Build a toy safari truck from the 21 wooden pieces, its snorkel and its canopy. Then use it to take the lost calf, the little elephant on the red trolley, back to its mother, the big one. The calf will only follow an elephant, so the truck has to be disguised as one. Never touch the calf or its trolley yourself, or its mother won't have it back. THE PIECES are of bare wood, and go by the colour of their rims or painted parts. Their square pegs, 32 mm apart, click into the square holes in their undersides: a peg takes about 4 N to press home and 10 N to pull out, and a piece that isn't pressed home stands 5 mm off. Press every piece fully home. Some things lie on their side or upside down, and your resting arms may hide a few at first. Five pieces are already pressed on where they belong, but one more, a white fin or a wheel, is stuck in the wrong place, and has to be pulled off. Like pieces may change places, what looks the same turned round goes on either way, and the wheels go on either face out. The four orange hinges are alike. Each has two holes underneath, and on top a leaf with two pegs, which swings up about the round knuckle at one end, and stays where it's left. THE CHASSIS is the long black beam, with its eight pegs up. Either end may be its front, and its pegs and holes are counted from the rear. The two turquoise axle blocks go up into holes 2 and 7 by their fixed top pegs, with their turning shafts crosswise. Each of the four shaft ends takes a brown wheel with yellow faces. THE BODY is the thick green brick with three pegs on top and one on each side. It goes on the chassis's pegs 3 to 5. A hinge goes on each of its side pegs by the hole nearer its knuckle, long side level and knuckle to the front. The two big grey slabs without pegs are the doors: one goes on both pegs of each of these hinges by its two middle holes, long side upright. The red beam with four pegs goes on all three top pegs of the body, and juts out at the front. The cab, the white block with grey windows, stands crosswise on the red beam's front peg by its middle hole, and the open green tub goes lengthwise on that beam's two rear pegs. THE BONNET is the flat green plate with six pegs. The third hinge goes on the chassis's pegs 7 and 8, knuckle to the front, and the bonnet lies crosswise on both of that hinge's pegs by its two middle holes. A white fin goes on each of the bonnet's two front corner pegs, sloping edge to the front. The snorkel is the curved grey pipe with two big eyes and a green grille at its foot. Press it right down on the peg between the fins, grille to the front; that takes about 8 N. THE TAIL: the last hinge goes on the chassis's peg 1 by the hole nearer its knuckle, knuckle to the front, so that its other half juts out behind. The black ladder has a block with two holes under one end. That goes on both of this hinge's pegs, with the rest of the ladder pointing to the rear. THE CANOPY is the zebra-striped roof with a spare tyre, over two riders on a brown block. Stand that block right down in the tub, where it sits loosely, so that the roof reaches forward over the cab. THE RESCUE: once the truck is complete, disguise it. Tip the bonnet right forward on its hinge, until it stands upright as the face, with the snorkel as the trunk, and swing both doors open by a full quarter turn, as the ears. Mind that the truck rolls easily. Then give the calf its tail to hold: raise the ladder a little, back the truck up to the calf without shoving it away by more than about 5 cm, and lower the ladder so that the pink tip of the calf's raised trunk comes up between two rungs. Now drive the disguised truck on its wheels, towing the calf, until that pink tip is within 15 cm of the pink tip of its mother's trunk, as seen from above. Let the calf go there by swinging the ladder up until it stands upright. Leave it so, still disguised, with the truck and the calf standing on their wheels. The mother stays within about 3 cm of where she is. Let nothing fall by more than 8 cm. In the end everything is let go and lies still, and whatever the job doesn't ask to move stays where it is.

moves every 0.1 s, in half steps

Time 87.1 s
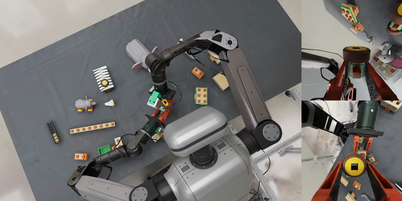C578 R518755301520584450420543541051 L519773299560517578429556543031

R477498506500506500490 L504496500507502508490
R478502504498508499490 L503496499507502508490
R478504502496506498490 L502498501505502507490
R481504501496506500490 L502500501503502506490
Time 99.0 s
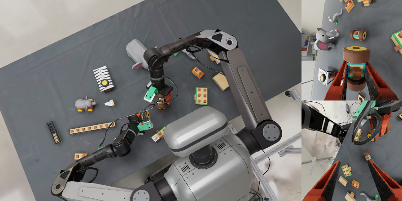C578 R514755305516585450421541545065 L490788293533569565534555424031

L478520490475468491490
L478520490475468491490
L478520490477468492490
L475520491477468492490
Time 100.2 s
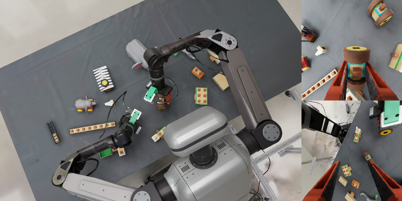C578 R514755305516585450421541545065 L477798288509590543589512456031

L476524494480464494490
L478524490480466494490
L485516494486478497490
L485516494486478497490
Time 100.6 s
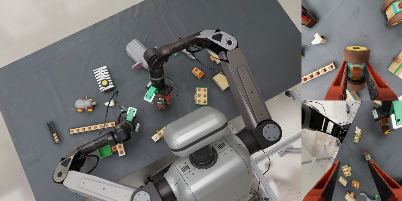C578 R514755305516585450421542545065 L474801287506593535596505473031

L486520492484474496490
L486520492485476499490
L489518494487478500490
L489518494486478497490
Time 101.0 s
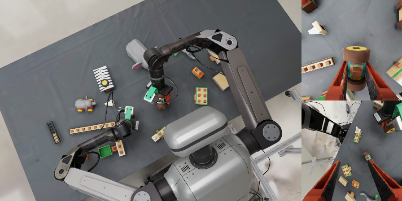C578 R514755305516585450421542545065 L472804287503596528599501488031

L489516494486478497490
L489514494489482499490
L494514494491484500490
L495516493489484499490
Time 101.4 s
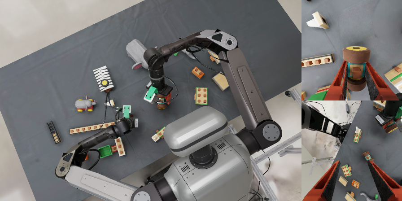C578 R514755305516585450421542545065 L471805287501597524600499500031

L496516491487484500490
L495516493488484501490
L497514494491486500490
L498510492492492498490
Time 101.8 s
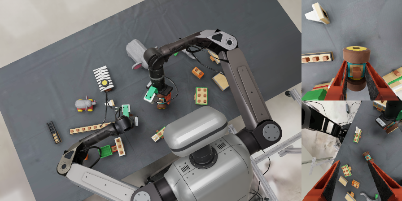C578 R514755305516585450421542545065 L471807287500598519600499508031

L496512491494496499490
L495512493
L497512494
L497512494
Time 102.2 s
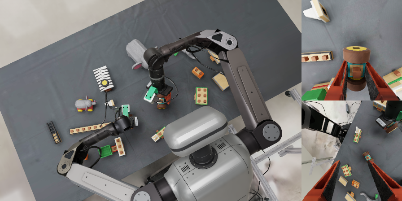C578 R514755305516585450421542545065 L470808286500598518600499509031

L497514494
L497514494
L499512493
L498512495
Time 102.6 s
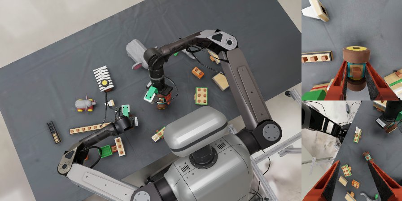C578 R514755305516585450421542545065 L470809286499598518600499509031

L498512495
L498514495
L499514493
L499512493
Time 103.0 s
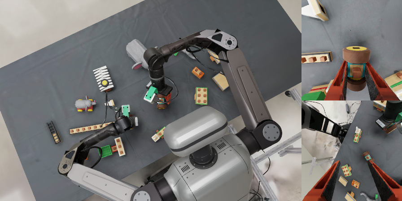C578 R514755305516585450421542545065 L470810286499598518600499509031

L497510494
L497508494
L497508494
L497508494
L497508494
L497508494
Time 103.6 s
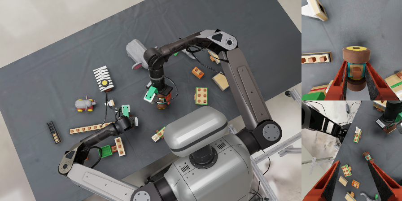C578 R514755305516585450421542545065 L470810286499598518600499509031

L498508492
L499504493
L499502497
hold
L497502496
L497502496
L497502496
L499502497
L499502497
hold
L497502496
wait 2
L498510499
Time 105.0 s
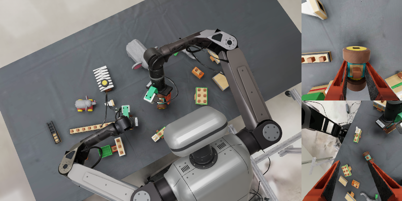C578 R514755305516585450421542545065 L470811286499599517600499509031

L496520500497498501490
L494526499
L495524502
L499518502499500502490
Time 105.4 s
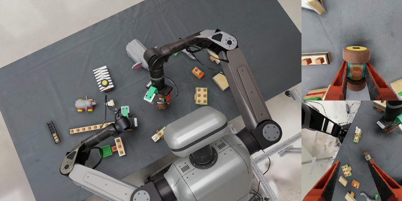C578 R514755305516585450421542545065 L469815285499599516599500511031

L499514502
L501506503
L499504502
L499504502500498500515
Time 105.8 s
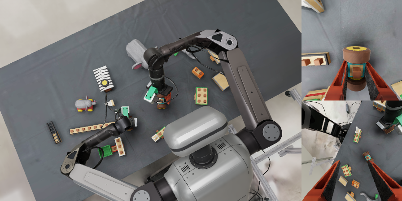C578 R514755305516585450421542545065 L469816285498599515599500511032

L499504502500498500515
L501504503500500500512
hold
hold
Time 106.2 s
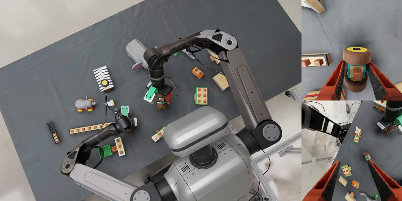C578 R514755305516585450421542545065 L469816286498599515599500511045

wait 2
L501488498
L500476496
L500470496
L498468495
L498468492
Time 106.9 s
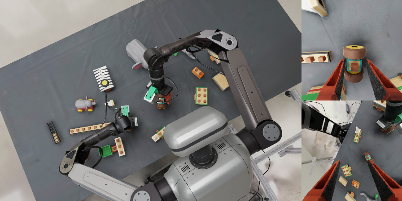C578 R514755305516585450421542545065 L470811285499599515599500511045

L497468494
L497468494
L498468492
L497478494
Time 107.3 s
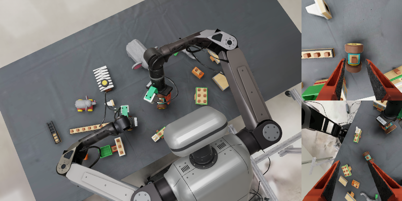C578 R514755305516585450421542545065 L470806285499599516599500511045

L488482493497496501506
L478480490494492499506
L472476494494488499500
L470478493495488497500
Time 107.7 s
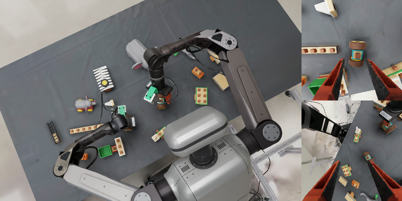C578 R514755305516585450421542545065 L467802283499599512599499515050

L472480494495488497500
L474482493494490499500
L473486495494488499500
L471490496494486499500
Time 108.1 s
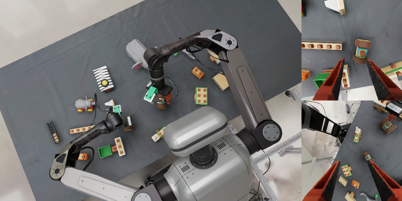C578 R514755305516585450421542545065 L463800282500600508598498521050

L464490494494484499500
L466492495495484497500
L466492495496484498500
L467492494495482497500
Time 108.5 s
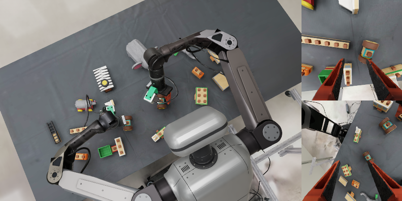C578 R514755305516585450421542545065 L457798281501600504595498531050

L467492494495482497500
L466494495495482497500
L466494495495482497500
L472494497495486497500
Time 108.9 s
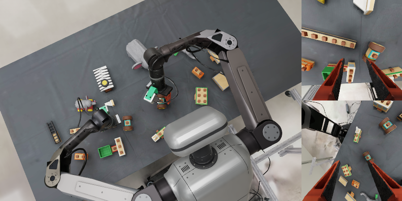C578 R514755305516585450421542545065 L452798280503600500591497541050

L472496497495484497500
L471496496495482497500
L466496495495482497500
L466494495495480497500
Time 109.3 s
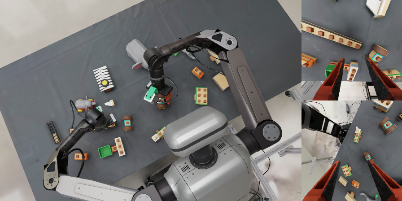C578 R514755305516585450421542545065 L446797279506600496585497552050

L477496497496486498500
L477496497497486496500
L475498496496484495500
L466496495496480495500
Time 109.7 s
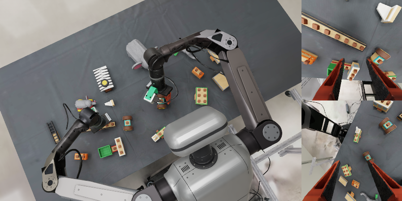C578 R514755305516585450421542545065 L441797279509599494579496561050

L468496496496482495500
L468496496496480495500
L469498495496478495500
L466498495496478495500
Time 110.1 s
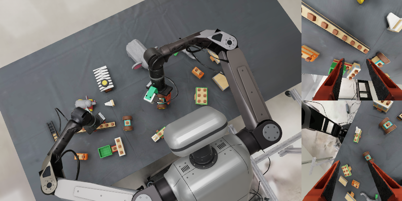C578 R514755305516585450421542545065 L436797278513599492571496571050

L469498495496482495500
L471498496496480495500
L470498497496480495500
L468498496497478494500
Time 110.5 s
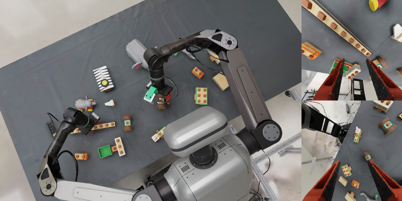C578 R514755305516585450421542545065 L430798277518598491561496579050

L472498497498482495500
L471498496497480496500
L471500496497478494500
L468500496497478494500
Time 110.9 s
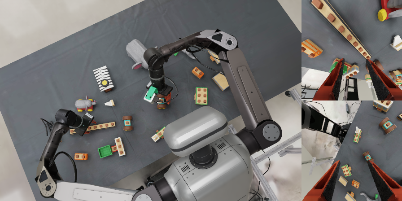C578 R514755305516585450421542545065 L426798277522597492551496586050

L475500496497482496500
L477500497498482495500
L475502496498478492500
L467504494495476493500
